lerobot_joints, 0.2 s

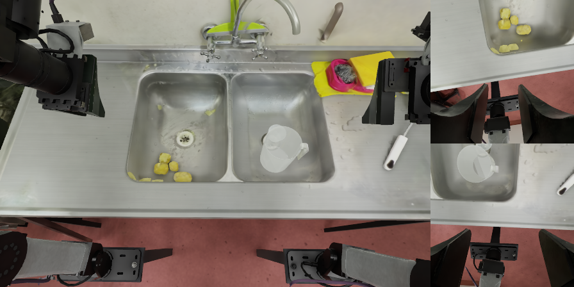R joints -10 85 109 -87 -6 -11, 272 -327 478, 47 3 -88, 4 -100 -1, 87. L joints -3 93 110 -87 7 2, 299 252 445, 34 -14 -93, -13 -99 11, 38. Camera 51 -2 864, 39 0 -92, 1 -100 0
{"right_j1.pos": -10.4, "right_j2.pos": 84.9, "right_j3.pos": 109.5, "right_j4.pos": -87.5, "right_j5.pos": -6.4, "right_j6.pos": -10.8, "right_grip.pos": 100, "left_j1.pos": -2.9, "left_j2.pos": 92.9, "left_j3.pos": 110.2, "left_j4.pos": -86.9, "left_j5.pos": 7.4, "left_j6.pos": 2.0, "left_grip.pos": 44}

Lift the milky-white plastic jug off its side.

{"right_j1.pos": -10.4, "right_j2.pos": 84.9, "right_j3.pos": 109.5, "right_j4.pos": -87.5, "right_j5.pos": -6.4, "right_j6.pos": -10.8, "right_grip.pos": 100, "left_j1.pos": -6.7, "left_j2.pos": 95.8, "left_j3.pos": 108.9, "left_j4.pos": -85.8, "left_j5.pos": 10.1, "left_j6.pos": -2.1, "left_grip.pos": 44}
